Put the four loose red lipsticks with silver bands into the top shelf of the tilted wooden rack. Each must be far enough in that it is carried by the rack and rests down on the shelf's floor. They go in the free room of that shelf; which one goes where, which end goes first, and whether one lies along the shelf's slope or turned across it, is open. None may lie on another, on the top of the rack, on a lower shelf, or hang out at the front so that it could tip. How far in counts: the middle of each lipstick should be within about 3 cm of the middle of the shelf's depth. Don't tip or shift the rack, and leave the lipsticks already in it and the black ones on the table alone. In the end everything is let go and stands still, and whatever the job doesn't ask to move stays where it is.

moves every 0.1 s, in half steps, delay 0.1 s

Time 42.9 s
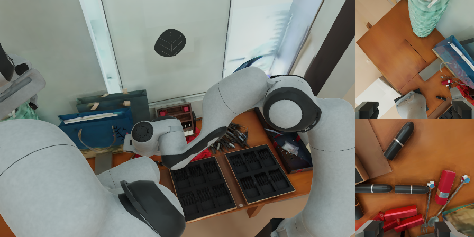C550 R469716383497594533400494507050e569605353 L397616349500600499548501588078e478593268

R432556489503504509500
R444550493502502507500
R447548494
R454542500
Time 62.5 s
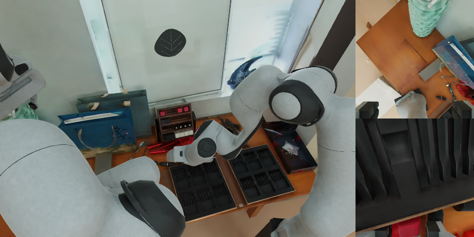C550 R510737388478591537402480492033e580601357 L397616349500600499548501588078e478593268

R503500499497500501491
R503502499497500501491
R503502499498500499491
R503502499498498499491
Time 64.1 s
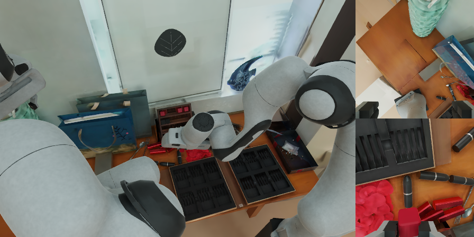C550 R505713391477594524403478493019e591589348 L397616349500600499548501588078e478593268

R508428521474488490500
R502418528466486487500
R492404537460484487500
R482396545455484490500
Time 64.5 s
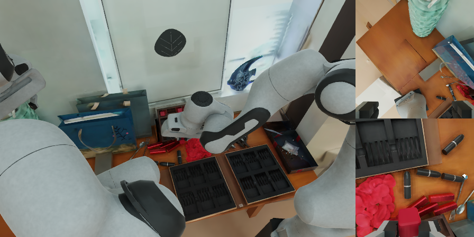C550 R505704395480597511402481492019e598588348 L397616349500600499548501588078e478593268

R474398544450482493500
R468404542445482493500
R464406541443482495500
R463442537454484498500
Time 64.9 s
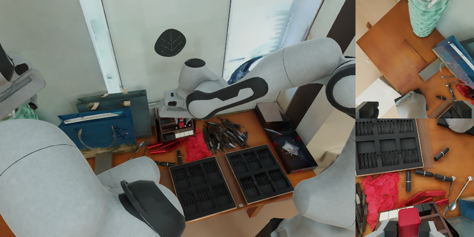C550 R503685406487598486402486490019e604591353 L397616349500600499548501588078e478593268

R464476528466488502500
R464506514477490501500
R466518502481490500500
R470516497486490498500
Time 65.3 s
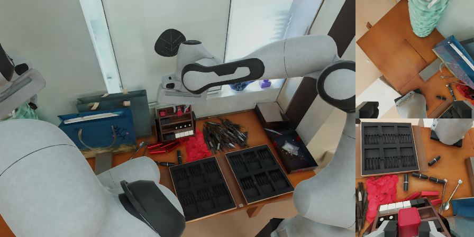C550 R501682413486595474402482490019e604597361 L397616349500600499548501588078e478593268

R473510498490490497500
R479506502493492496500
R480504502495492494500
R482504503495492494500
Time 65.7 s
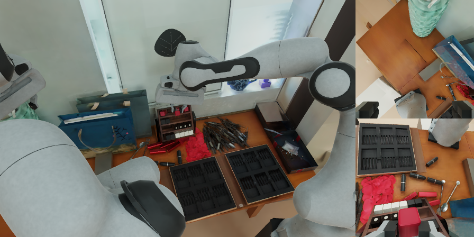C550 R500683414485594470402481490019e603601365 L397616349500600499548501588078e478593268

R482504497497492495500
R484504491499490496500
R485502487499490496500
R488500486500490494500
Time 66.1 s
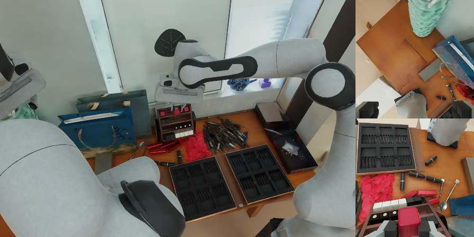C550 R499684416485594469402481490019e602603366 L397616349500600499548501588078e478593268

R488500484500492494500
R490500484502492494500
R490500486501492496500
R494498492501496496500
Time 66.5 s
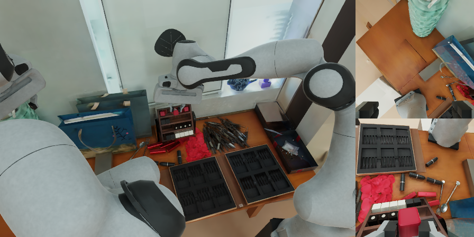C550 R498684415487594468402482488019e601603367 L397616349500600499548501588078e478593268

hold
R506496502
R508496502
R506498502
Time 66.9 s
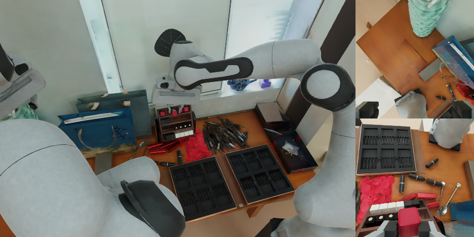C550 R497684414488594468402483487019e599603366 L397616349500600499548501588078e478593268

R504498499
R503498497
R503498497
R503498497
